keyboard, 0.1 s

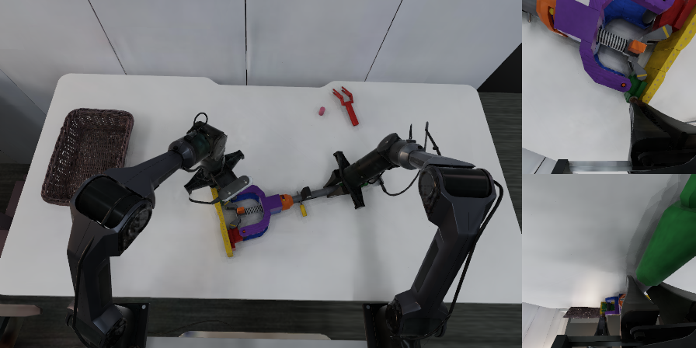R 221 882 348, -52 84 -13, 27 2 -96, 21. L -92 828 344, 2 100 -2, -79 0 -61, 9. Camera 903, 2 91 41, 100 -3 0

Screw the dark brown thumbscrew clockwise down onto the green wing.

R> x21 L> z27
